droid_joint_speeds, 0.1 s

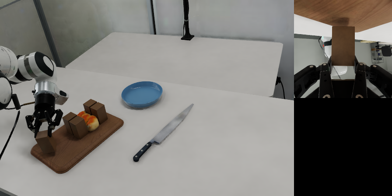R joints 29 39 1 -80 -11 52 -5, 395 169 107, -73 -57 -38, 59 -80 6, 46. Camera -18 -619 738, 67 49 -56, 51 -85 -12

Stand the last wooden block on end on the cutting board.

[-0.01, 0.01, 0.00, -0.03, 0.00, 0.06, 0.01, 0.93]
